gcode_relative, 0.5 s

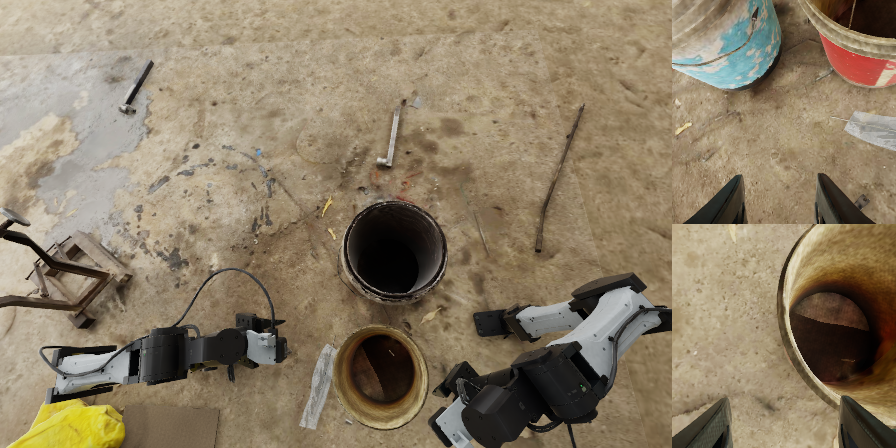R -136 -151 312, -24 43 -87, 84 54 3, 53. L 35 181 291, 16 -65 -74, -96 7 -27, 35. Camera 1 -3 1005, 35 4 -93, -10 -99 -8

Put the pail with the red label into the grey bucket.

T1 G91 G1 X-12.9 Y21.1 Z-19.7 A-0.8 B-0.5 C0.1 S52.6
T2 G91 G1 X13.6 Y29.8 Z-2.9 A0.3 B0.7 C4.0 S35.7
